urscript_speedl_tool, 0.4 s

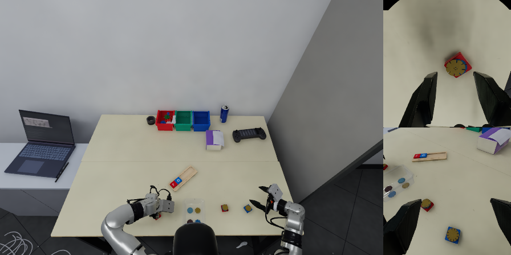R 296 871 346, -70 41 58, 67 11 73, 84. L -167 980 305, 0 100 5, -3 5 -100, 45. Camera 1029, 0 76 65, 100 0 0

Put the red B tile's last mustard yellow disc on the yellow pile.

speedl(in_tool([0.000, 0.000, 0.000, 0.00, 0.00, 0.00]), a=5) # right
rq_move(0) # right
speedl(in_tool([-0.009, 0.004, 0.033, 0.00, 0.00, -0.01]), a=5) # left
rq_move(116) # left
